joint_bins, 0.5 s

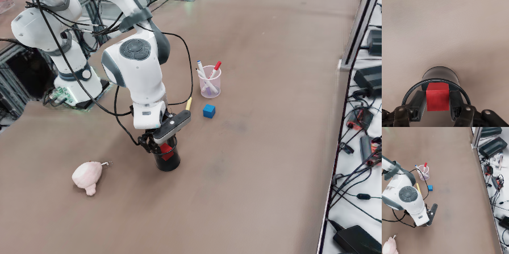R joints -4 17 -15 -129 7 146 -4, 509 -185 68, -1 0 -100, -34 -94 1, 35. Camera 883 -596 744, -37 57 -74, 90 43 -12

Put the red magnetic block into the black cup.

127 128 129 129 128 127 128 186
